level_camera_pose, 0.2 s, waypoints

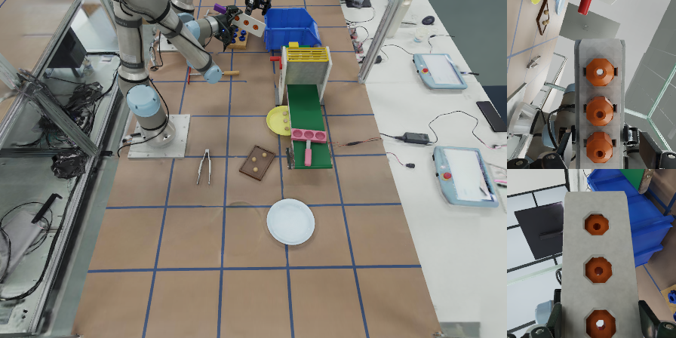R -75 726 1233, 61 26 75, -35 93 -3, 69. L -34 741 1309, -18 -10 -98, 35 -94 3, 65. Camera 998, 0 87 50, 100 1 0
R481681558561526575465593497069 L491685577482490402535406503065

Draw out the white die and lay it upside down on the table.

R481681559561525575465594497028 L491685576482490402535406503066
